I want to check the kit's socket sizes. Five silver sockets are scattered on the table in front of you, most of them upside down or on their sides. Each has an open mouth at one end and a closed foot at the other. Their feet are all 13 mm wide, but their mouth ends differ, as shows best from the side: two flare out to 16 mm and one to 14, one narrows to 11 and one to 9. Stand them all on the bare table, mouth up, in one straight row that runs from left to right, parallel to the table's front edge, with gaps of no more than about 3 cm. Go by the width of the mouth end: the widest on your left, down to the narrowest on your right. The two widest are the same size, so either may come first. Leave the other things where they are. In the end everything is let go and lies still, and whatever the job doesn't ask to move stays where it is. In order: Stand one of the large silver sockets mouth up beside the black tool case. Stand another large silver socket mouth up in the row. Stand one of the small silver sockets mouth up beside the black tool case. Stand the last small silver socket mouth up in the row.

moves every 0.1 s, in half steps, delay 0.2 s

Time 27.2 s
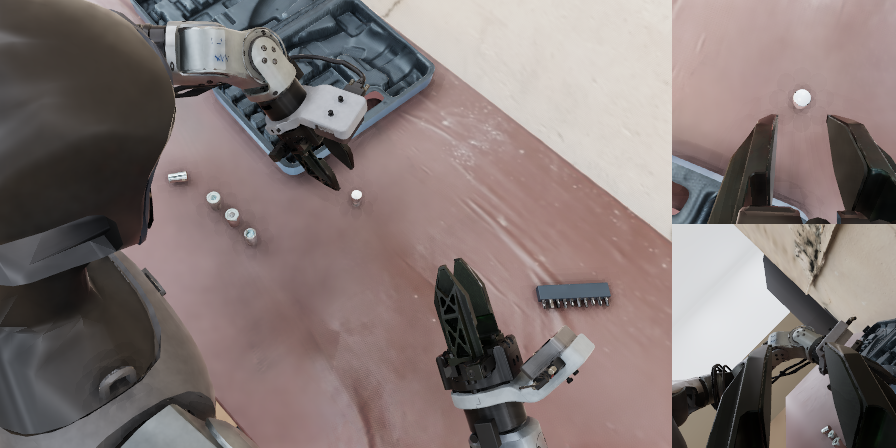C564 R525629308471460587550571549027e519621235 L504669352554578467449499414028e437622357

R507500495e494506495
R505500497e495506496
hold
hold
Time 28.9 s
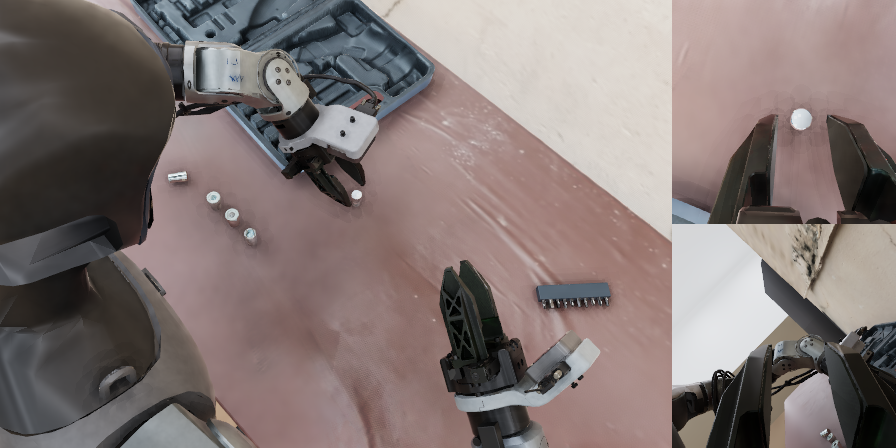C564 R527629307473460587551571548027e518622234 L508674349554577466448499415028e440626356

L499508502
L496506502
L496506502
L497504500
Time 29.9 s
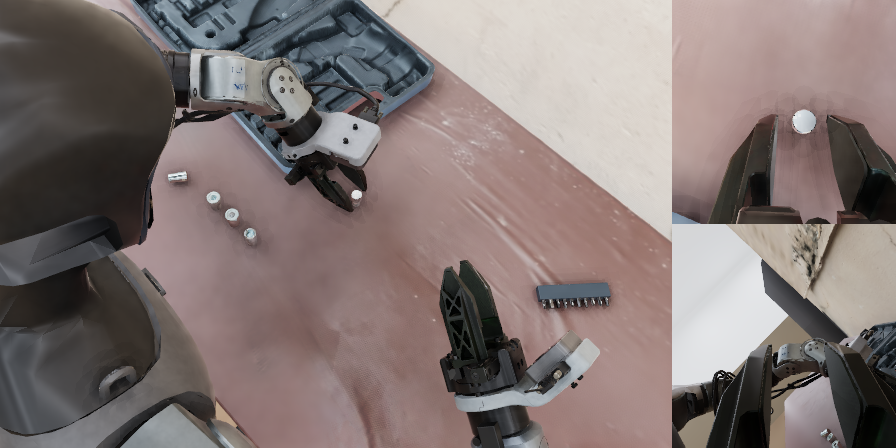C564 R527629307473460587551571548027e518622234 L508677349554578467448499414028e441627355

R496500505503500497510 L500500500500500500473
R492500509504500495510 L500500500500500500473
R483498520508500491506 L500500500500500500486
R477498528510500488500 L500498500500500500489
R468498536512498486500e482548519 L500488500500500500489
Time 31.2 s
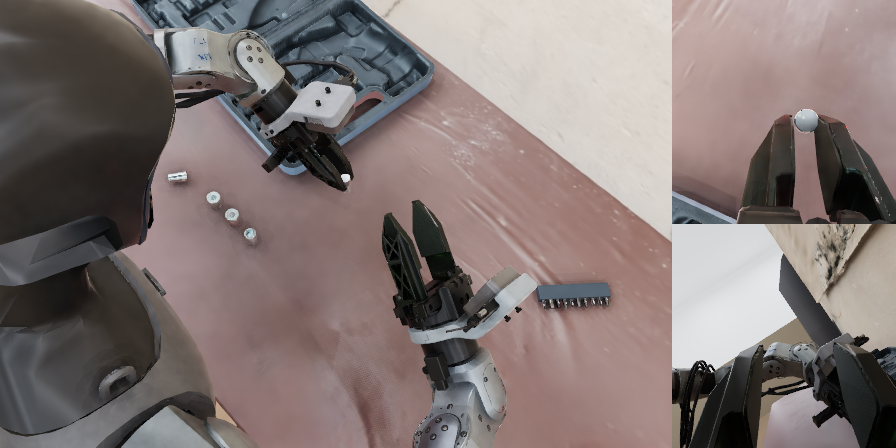C564 R515629322466450580561552559037e514635244 L505664348566559453450487414012e432626355

R465500533511498483500 L486382486431492432490e463546464
R472500524509498486500 L487382481430490434490e472556456
R477500518506498490500e491512521 L485386477430490434490
R485500508504498495500 L492396475433492436490
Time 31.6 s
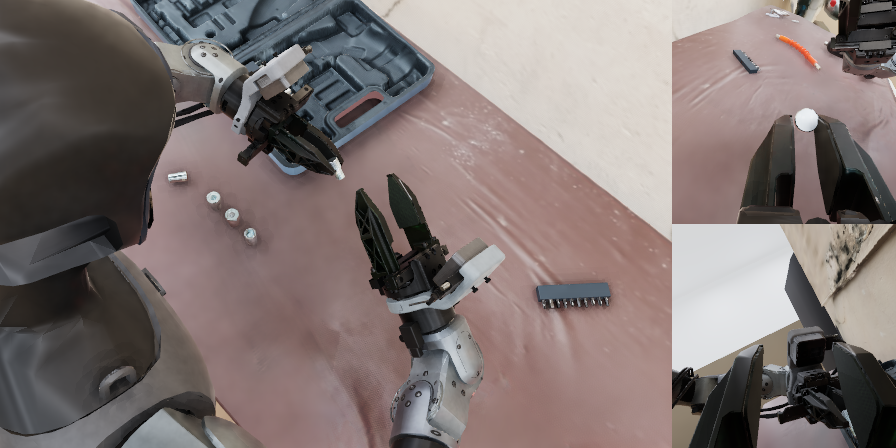C564 R509629329461448576566541562037e512639251 L502646342582501443446467422012e424633349

R489496504 L500412469435492438490
R493498499 L507444472447494451490
R492496501 L509468479460496464490
R492496501 L506490490479498482490
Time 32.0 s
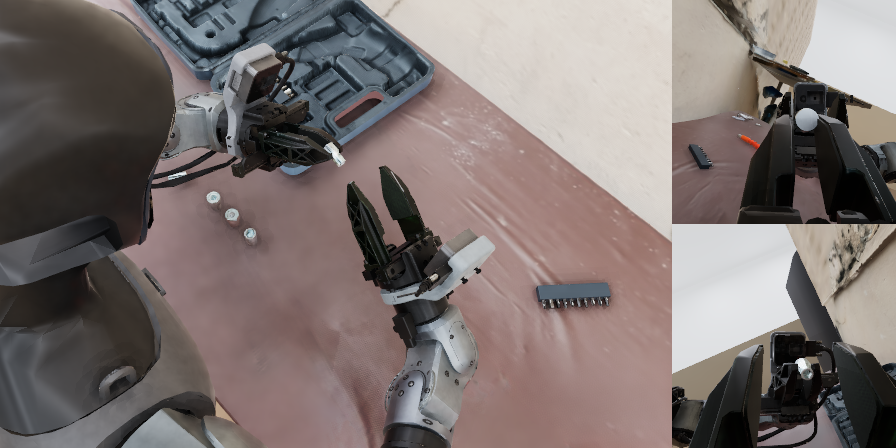C564 R508629330461448576567540562037e511640253 L502631337576452456437461433012e424643340

R492496501 L502498494490500494490
R492496501 L498498496
R493496499 L498498496
R494498501 L498498496
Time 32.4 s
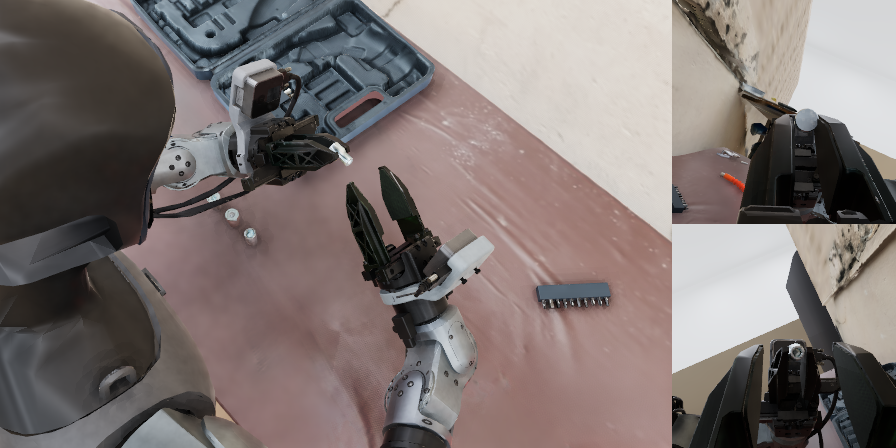C564 R508629330461448575567540563037e511640253 L503630336573443461435461435012e427647336

L498498496
hold
hold
hold
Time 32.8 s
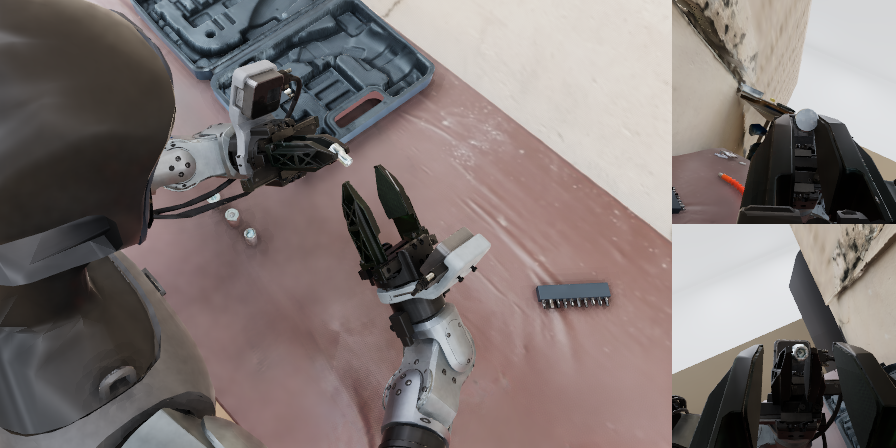C564 R507629330460447575566539564037e511641253 L503630336572443462434460436012e427647336

hold
R494500510500500500495
R486500520500500500495
R484502526500502500490
R485504521500502500490
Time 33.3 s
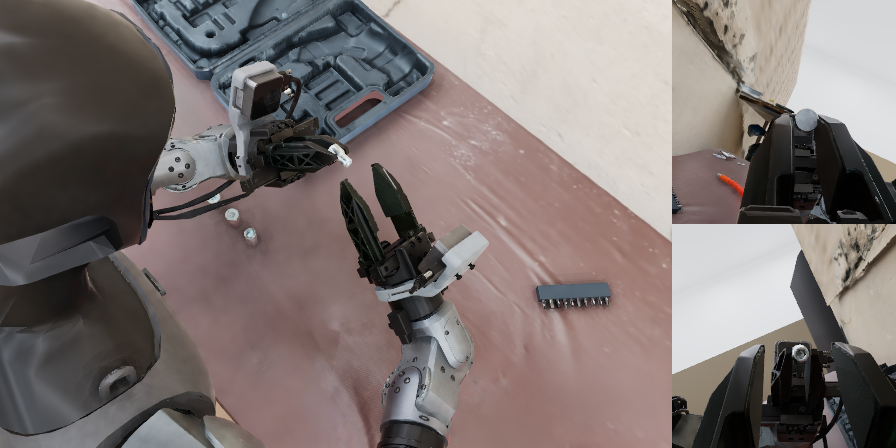C564 R506629331459447574566539564033e511641254 L503630335572442462434460436012e427647336

R490504515500502500490
R494502510498500499490
R498502506498500499490
R499502502497500500491
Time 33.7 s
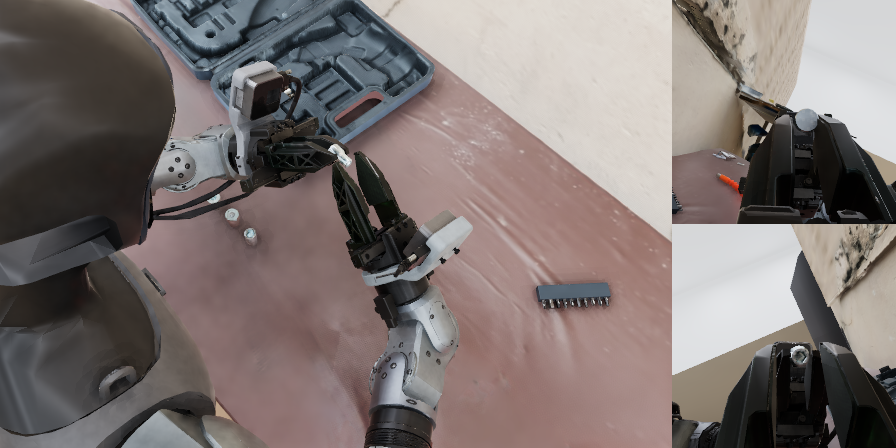C564 R504629334460446574566539564021e510642256 L503630335572442462434460436012e427647336

R500504500499502502493
R500502500499500502494
R500502500499500502495
R500502500500500500495
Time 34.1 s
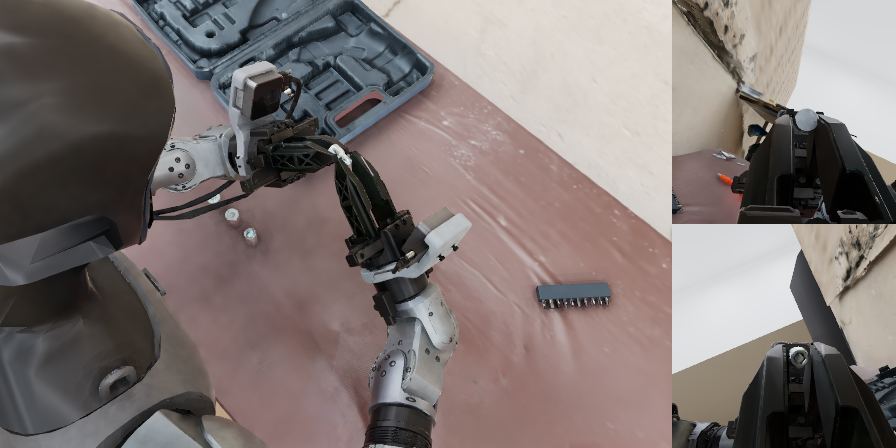C564 R504629335460447574567539564012e510642257 L503630335572442462434460436012e427647336

R500502500500500500505
R500502500500500500490 L500500500500500500517
L500500500500500500517
L500500500501500498513
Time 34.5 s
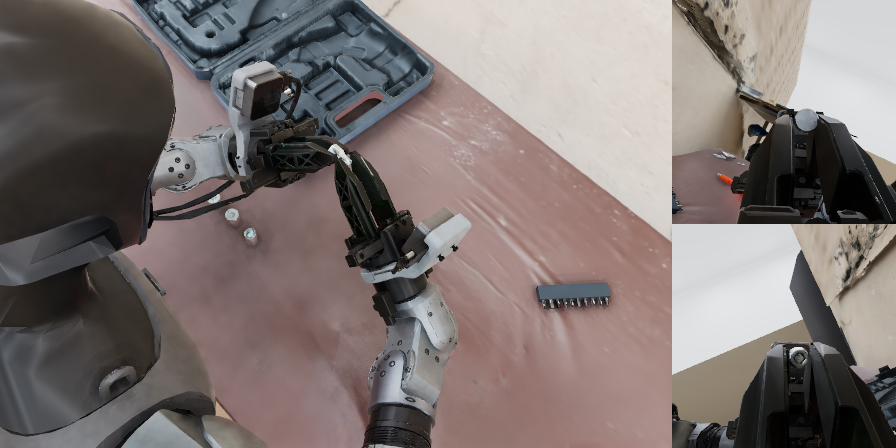C564 R504629335460447574567539564012e510642257 L503630335572442462434459436013e427647336

hold
hold
hold
hold
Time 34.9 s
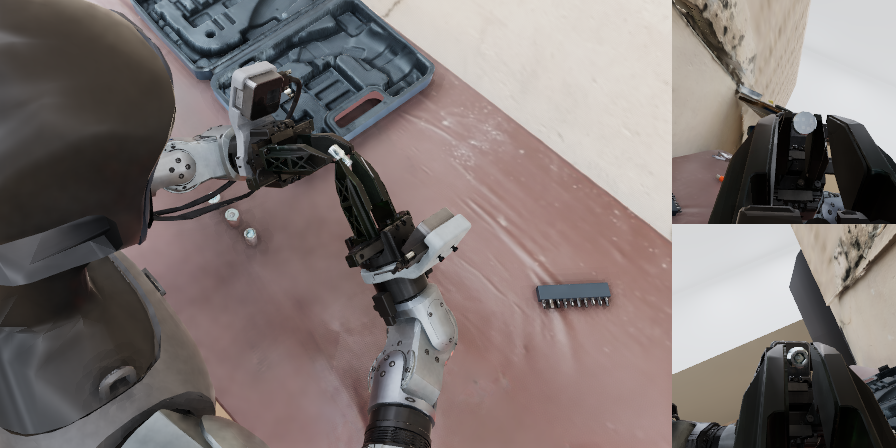C564 R504629335460447574567539564012e510642257 L503630335572442462434460436027e427647336

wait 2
R506500492 L488500511
R513500485 L478500520
R523510470491500492490 L451512540507494511500
R529518456484500484490 L430520553512488520500
R505540460469500469490 L407534552521478534500
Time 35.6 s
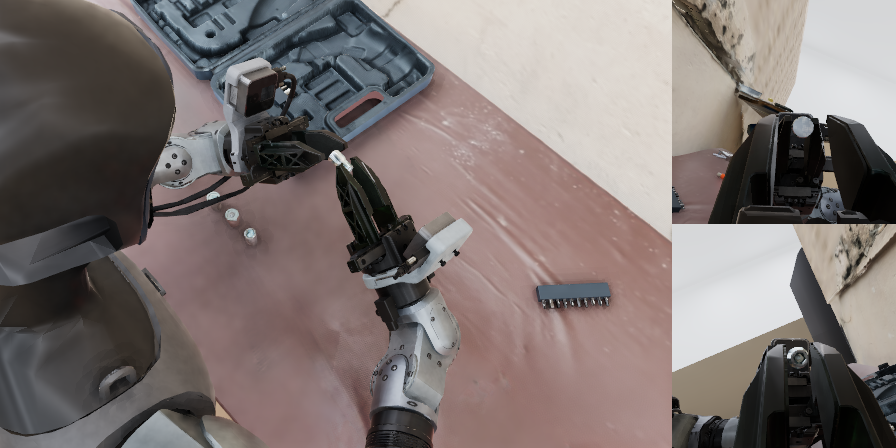C564 R504630333458448575567538564012e510641255 L500630337573443461435460436027e424645337

R479558469456498456490 L399540549529472540500
R454572483444496443490 L395548545537468544500
R444576489439496439490 L396550543542466546500e417432465
R440578497438498437490e522460480 L396558541546466548500e432438456
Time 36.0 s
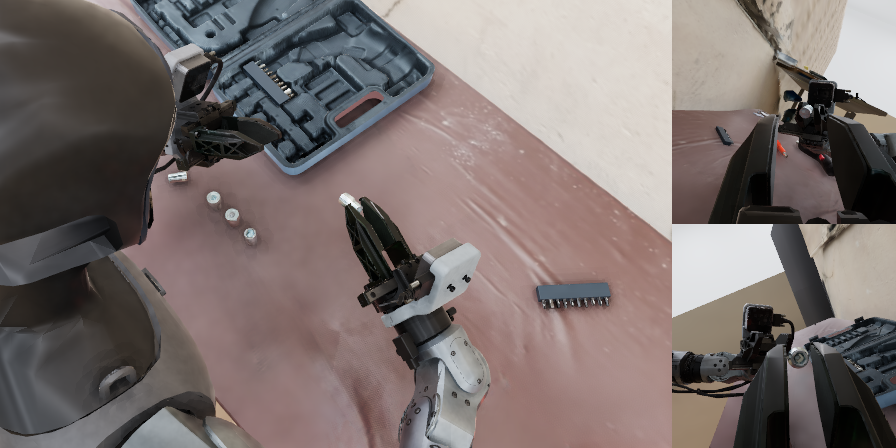C564 R505638326451475583575537555012e514635246 L483639346588468466454455423027e408636336

R442580498436498436490e524470502 L397562542549466551500
R449582499435498435490 L400568542550468552500
R455588494434498432490 L401576540549468554500
R465590489435498435490 L414582538546468551500
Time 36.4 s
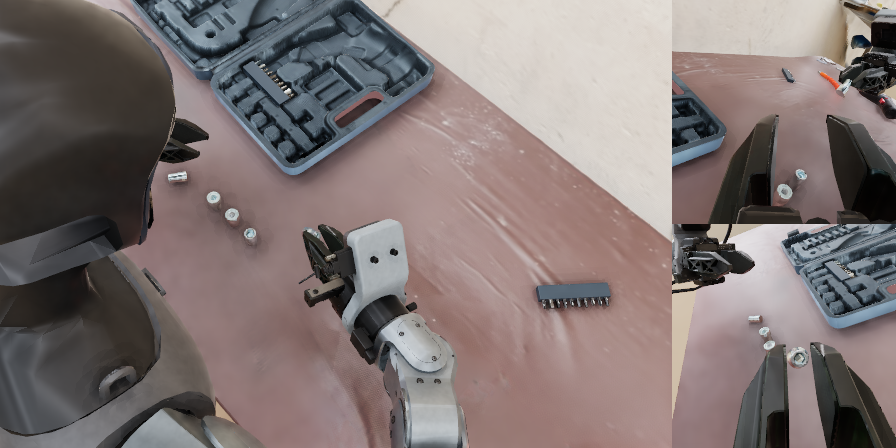C564 R495652326449527582586525545012e519629244 L464651352598504482485466407027e395624329

R473590483432498438490 L426586532543468552500
R488574480443500453490 L454572524534476544500
R499558476454502464490 L477556515526482535500
R514538480472504477490 L491532505512490520500e497506487
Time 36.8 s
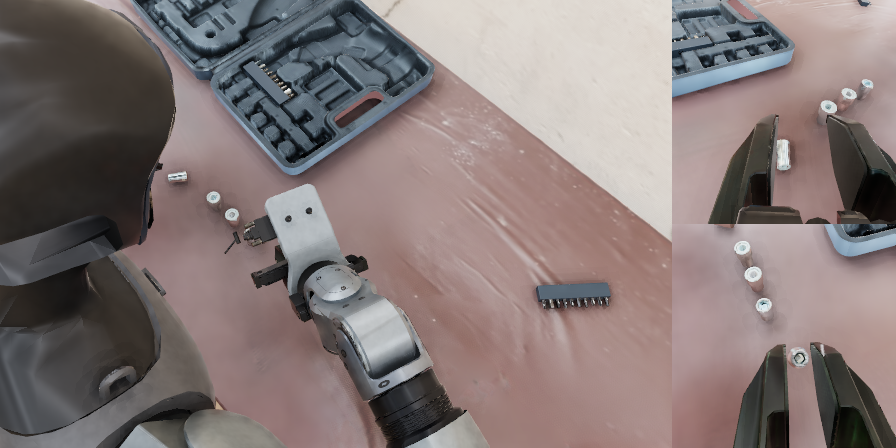C564 R487664328467569564591505542012e523628260 L450665357593535506510490401027e391620323

R507516488488502490490 L491520498504496511500
R511506493495502496490 L490510502501498506500
L490506502
L487506503
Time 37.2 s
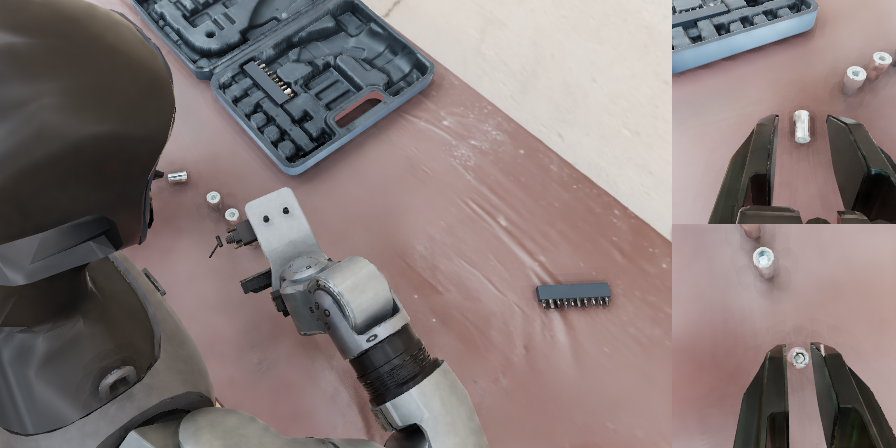C564 R488670325477582553591499541012e521630268 L450670358589544514516500401027e391621320

L489506501
L492504501
L494502501
L497502500
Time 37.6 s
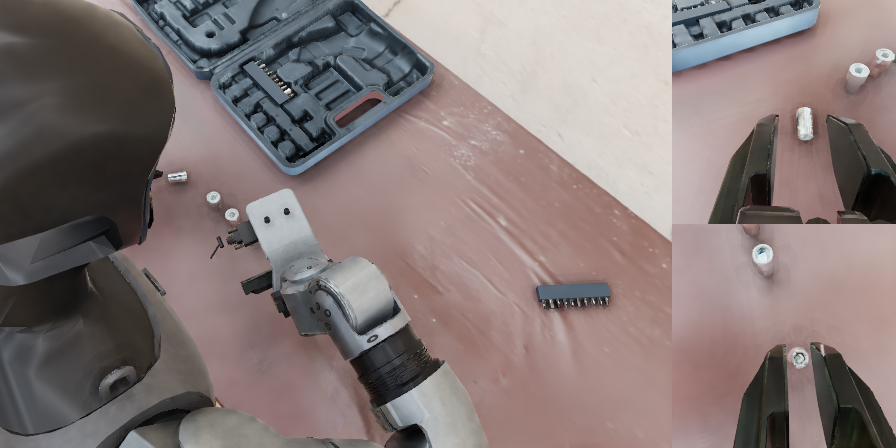C564 R488670325477582552591500541012e521630268 L449671359588545514516499401027e391621320

hold
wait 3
R496510502 L511516499
R495522503 L522532495499498502500
R495528503 L525542495
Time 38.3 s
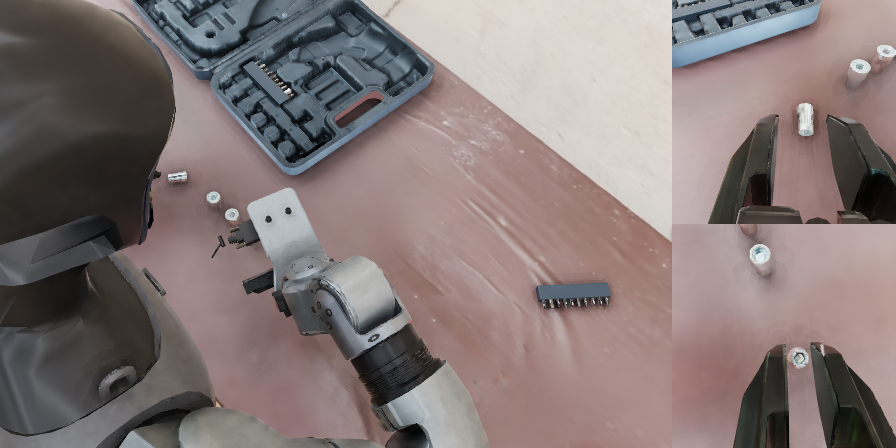C564 R488670325477582552592500540012e521630268 L449671359588545514516500401027e391622320

R496526505 L519542493
R495518503 L512532495
R496512502 L507522495
R496506502 L504512495
